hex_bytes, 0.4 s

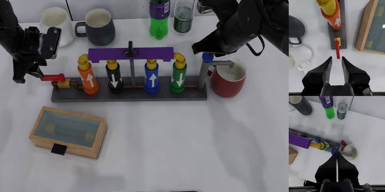R 152 536 438, -15 91 38, 95 2 32, 0. L -278 607 440, 9 99 11, -10 12 -99, 27. Camera 719, -1 86 51, 100 2 0

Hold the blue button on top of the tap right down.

7D87C87D77E97877F9FFF800800800800800800B76
